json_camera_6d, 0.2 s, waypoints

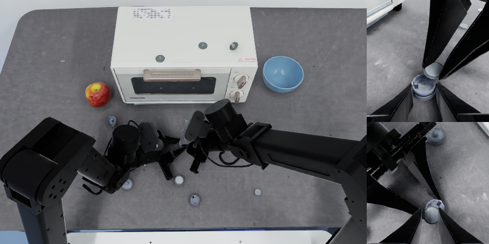R 12 55 793, -60 11 79, 40 -82 41, 18. L -9 64 825, 82 -18 55, 44 81 -39, 26. Camera 779, -1 -44 -90
{"right": {"position": [0.012, 0.055, 0.793], "rotation": [-0.693, -0.562, -0.451, 0.398, -0.820, 0.412], "gripper": 0.018}, "left": {"position": [-0.009, 0.064, 0.825], "rotation": [0.373, -0.565, -0.736, 0.441, 0.806, -0.395], "gripper": 0.026}}

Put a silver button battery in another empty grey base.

{"right": {"position": [0.013, 0.054, 0.795], "rotation": [-0.693, -0.563, -0.451, 0.403, -0.821, 0.405], "gripper": 0.014}, "left": {"position": [-0.010, 0.066, 0.827], "rotation": [0.379, -0.570, -0.729, 0.445, 0.803, -0.397], "gripper": 0.021}}
